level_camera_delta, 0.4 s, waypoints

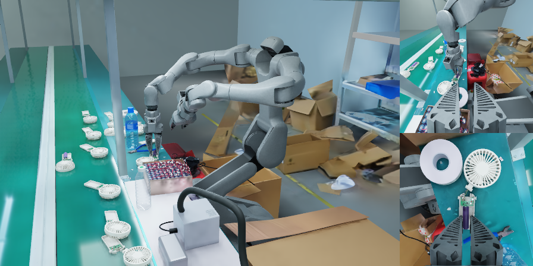R -244 796 1879, 0 100 0, -100 0 -7, 23. L -106 589 1698, -27 63 73, 94 0 34, 44. Camera 815, 0 34 94, 100 0 0

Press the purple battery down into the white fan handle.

R499499500500500500496 L500500500500500500501
